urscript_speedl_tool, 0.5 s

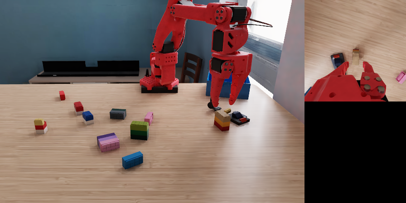R 138 179 438, 2 100 -3, -96 1 -29, 28. Camera 238, 0 38 92, 100 0 0

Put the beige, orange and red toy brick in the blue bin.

speedl(in_tool([0.001, -0.002, 0.000, -0.01, -0.04, 0.01]), a=5)
rq_move(196)
